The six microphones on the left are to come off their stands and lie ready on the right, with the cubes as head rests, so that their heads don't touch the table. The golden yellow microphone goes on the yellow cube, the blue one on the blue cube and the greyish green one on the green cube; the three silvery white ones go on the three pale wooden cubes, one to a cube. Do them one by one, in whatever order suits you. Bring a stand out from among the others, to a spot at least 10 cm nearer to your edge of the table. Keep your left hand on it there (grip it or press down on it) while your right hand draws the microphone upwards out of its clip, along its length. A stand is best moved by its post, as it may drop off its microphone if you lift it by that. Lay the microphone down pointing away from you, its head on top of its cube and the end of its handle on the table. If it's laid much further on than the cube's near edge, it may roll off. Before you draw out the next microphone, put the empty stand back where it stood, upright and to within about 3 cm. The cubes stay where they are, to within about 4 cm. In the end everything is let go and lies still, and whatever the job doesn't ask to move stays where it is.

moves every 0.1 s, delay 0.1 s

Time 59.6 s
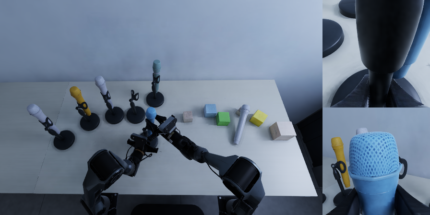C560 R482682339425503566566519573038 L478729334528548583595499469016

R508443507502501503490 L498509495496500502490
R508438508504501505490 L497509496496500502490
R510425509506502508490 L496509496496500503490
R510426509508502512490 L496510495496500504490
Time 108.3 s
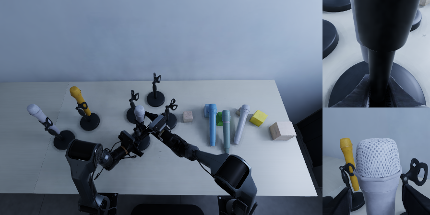C560 R470681341423499564562521576059 L467732332555550567577501436016

R497509504498500498460
R499508502498500498460
R499508501498500498460
R499508500498499498460
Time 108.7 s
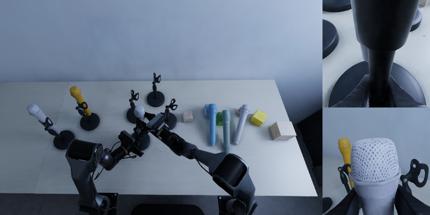C560 R470682342423499564562521575040 L467732332555550567577500437016

R499508500498499498460
R499502501
R500495502
R501484504
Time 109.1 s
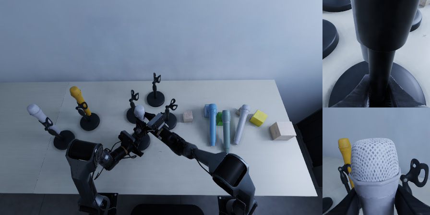C560 R469682342423500564562522575040 L467732332555550567577500437016

R502474505
R504461507
R506447509
R507442509503501504490 L501501499501502502490
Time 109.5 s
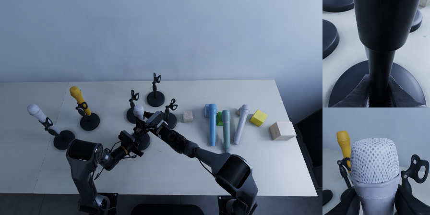C560 R469682342422511562562521575041 L467732332555549568578500437016

R508430511505502507490 L501501498500502503490
R510416513507502510490 L501502497500502503490
R510419513508502512490 L500503496500502503490
R510423511508502515490 L500504495500503504490
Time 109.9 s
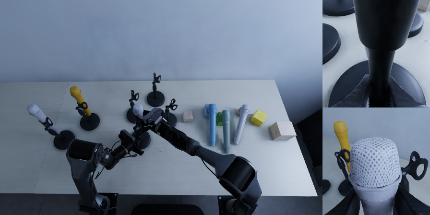C560 R469680343423521560563517575040 L467731334555547569578500438016

R511426511509503517490 L499506493499503504490
R511427511509503518490 L499506493498503504490
R509435508507502514490 L501500495
R505449506504500508490 L501500495
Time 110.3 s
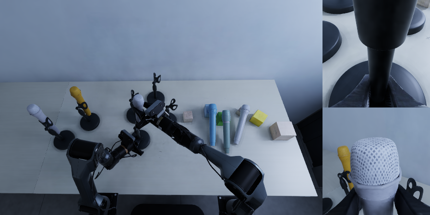C560 R471662346423506563563519575040 L467732334554549568578501438016

R506449507502500504490 L501500495
R506454505501500503490 L501500495
R514465502499503501490 L501500495
R522478500495506498490 L501500495
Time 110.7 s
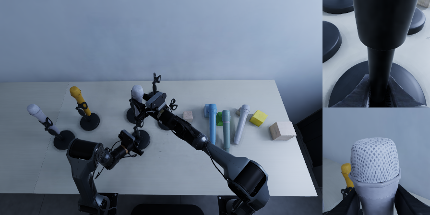C560 R472650348423503563563520575040 L467732334554549568578502437016

R530497501491509495490 L502488500503502500490
R535511502487511493490 L503475505506501498490
R536524503486511491490 L496464512505496496490
R536534503484511490490 L490454519505491494490
